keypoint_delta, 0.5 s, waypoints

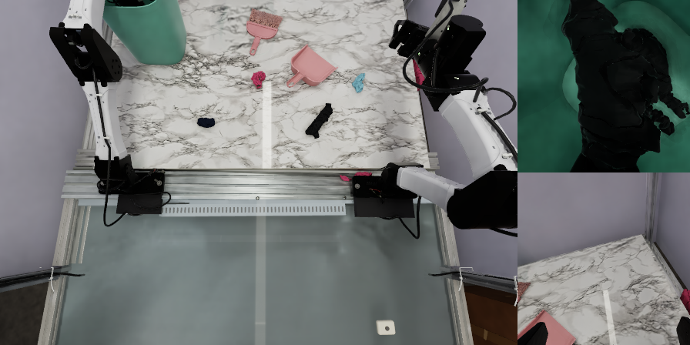R 410 560 519, 4 36 93, 97 22 -12, 94. L -385 700 681, -5 98 20, 61 19 -77, 23. Camera 812, 1 97 23, 100 -1 0

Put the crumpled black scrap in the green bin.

R500500500500499500500499500 L505520503511504472480499505
